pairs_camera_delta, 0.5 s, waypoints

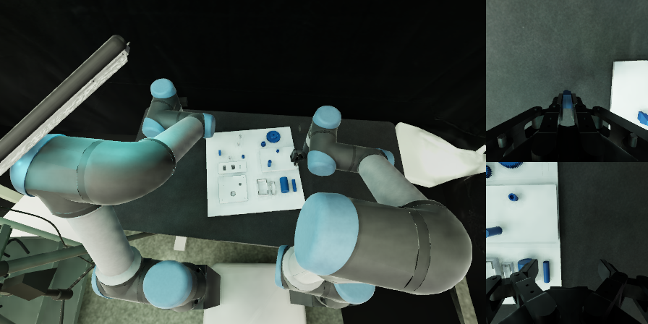R 250 4 1009, 2 46 89, 100 -7 1, 85. L -255 -106 1107, 2 46 89, 100 -5 0, 11. Camera 1001, -2 -46 -89

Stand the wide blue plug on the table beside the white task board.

R: position x=-84 y=+75 z=-5 rotation rx=+0.0 ry=+0.3 rz=+0.5 | L: position x=+0 y=+0 z=+0 rotation rx=+0.0 ry=-0.1 rz=+0.1 grip=-11
